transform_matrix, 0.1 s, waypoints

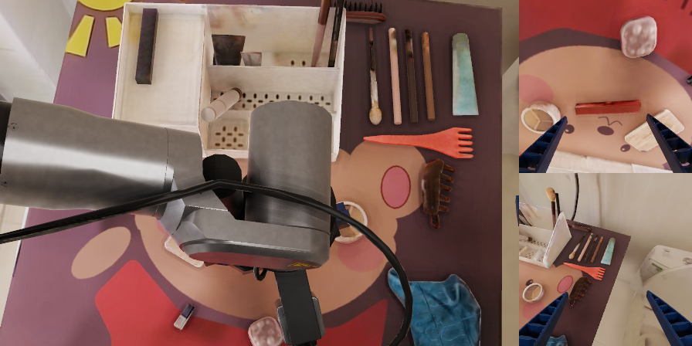R 339 -320 170, 78 20 -59, 27 -96 4, 101. L 309 -23 42, 1 0 -100, -28 96 0, 100. Camera 159 -6 802, 30 0 -95, 0 -100 0
right matrix: 0.561 0.268 0.783 0.339 0.186 -0.963 0.196 -0.320 0.806 0.036 -0.590 0.170; gripper: 0.101
left matrix: -0.961 -0.275 0.010 0.309 -0.275 0.961 -0.002 -0.023 -0.010 -0.004 -1.000 0.042; gripper: 0.100

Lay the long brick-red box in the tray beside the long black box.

left matrix: -0.956 -0.292 0.000 0.307 -0.292 0.956 0.000 -0.022 0.000 0.000 -1.000 0.034; gripper: 0.101
